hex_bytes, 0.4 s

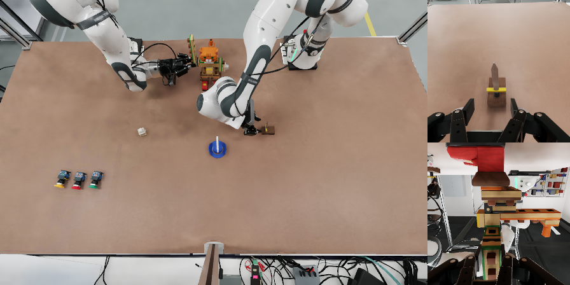R -118 776 701, 98 -21 -2, 3 2 100, 31. L 205 878 397, 79 62 -2, -3 0 -100, 61. Camera 928, -2 94 33, 100 2 0

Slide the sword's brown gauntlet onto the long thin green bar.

800800800800800800FFF7FB82CA007DD8067FE511
